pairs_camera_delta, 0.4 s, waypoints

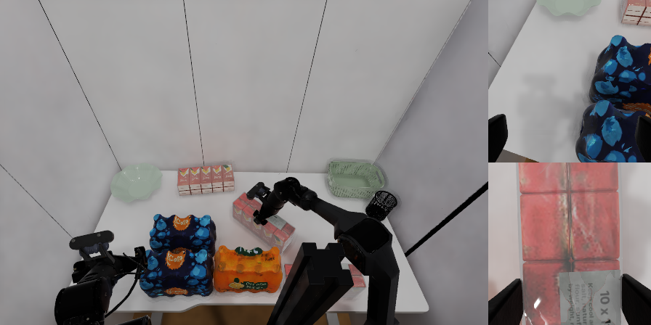R 70 190 909, -27 52 81, 65 -52 55, 70. L -316 238 620, -23 4 97, 96 -17 24, 99. Camera 891, 3 -70 -72

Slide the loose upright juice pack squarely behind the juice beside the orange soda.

R: position x=+139 y=+45 z=-46 rotation rx=+0.7 ry=-17.8 rz=-16.4 grip=-41 | L: position x=+0 y=+0 z=+0 grip=+1
